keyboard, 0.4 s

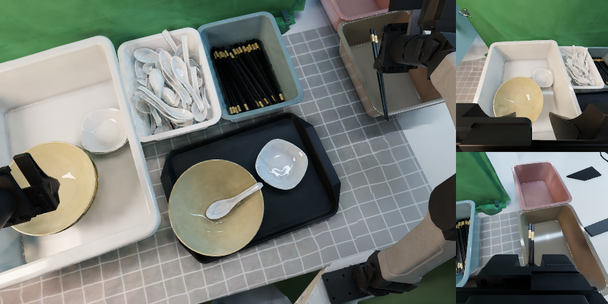R 363 619 416, -2 77 64, 100 -1 5, 9. L -351 517 92, -18 69 70, 96 -1 26, 74. Camera 766, -1 95 30, 100 1 0

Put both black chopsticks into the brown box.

R> d42 r1 w38 i1 e8 x9
